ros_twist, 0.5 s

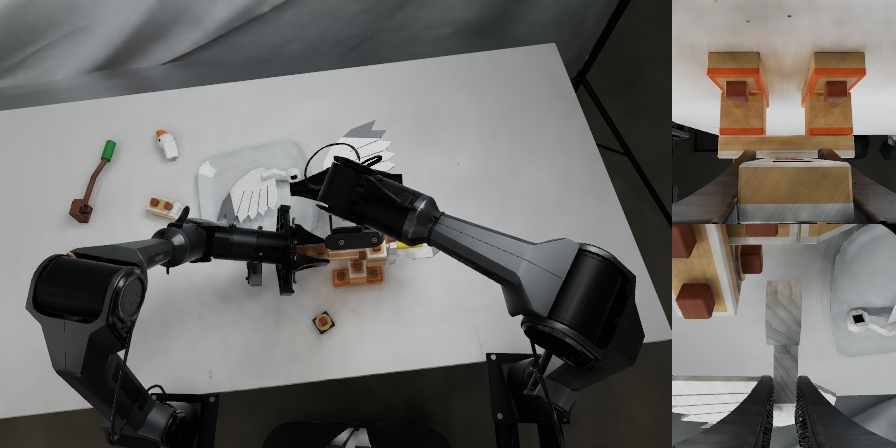R 328 -31 201, 51 -1 -86, 5 100 2, 12. L 263 26 72, -3 -86 -51, 100 -3 0, 31. Camera -20 -13 840, 40 1 -92, -11 -99 -6

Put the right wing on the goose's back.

right_twist: {linear: {x: -0.003, y: 0.008, z: -0.033}, angular: {x: -0.01, y: 0.01, z: 0.00}}
right_gripper: {position: 0.000}
left_twist: {linear: {x: 0.000, y: 0.000, z: 0.000}, angular: {x: 0.00, y: 0.00, z: 0.00}}
left_gripper: {position: 0.000}
